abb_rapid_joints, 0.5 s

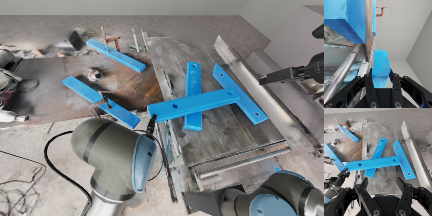R joints -73 -54 -110 -78 84 14, 372 -434 436, 50 2 -87, 2 -100 -1, 87. L joints -125 -153 -117 88 98 -90, 476 -73 74, 90 -43 0, 0 0 100, 50. Camera 149 7 705, 52 -18 -84, -19 -98 9
T_ROB_R: MoveAbsJ [-72.9,-53.7,-110.4,-78.1,83.5,14.5], vmax, fine, tool0;
T_ROB_R: g_MoveTo 87.1;
T_ROB_L: MoveAbsJ [-125.2,-152.6,-116.8,88.3,98.1,-90.2], vmax, fine, tool0;
T_ROB_L: g_MoveTo 50.3;

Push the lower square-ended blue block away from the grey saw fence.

T_ROB_R: MoveAbsJ [-83.9,-71.3,-106.8,-69.1,91.7,-9.4], vmax, fine, tool0;
T_ROB_R: g_MoveTo 5.7;
T_ROB_L: MoveAbsJ [-125.3,-149.9,-118.2,85.9,98.2,-89.0], vmax, fine, tool0;
T_ROB_L: g_MoveTo 10.2;
